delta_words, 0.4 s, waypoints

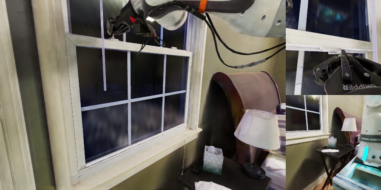R -152 -129 632, -78 46 43, -47 2 -88, 0. Camera 680, 0 20 98, 100 -1 0

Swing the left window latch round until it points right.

R right 1 down 3 near 7 tipleft 2
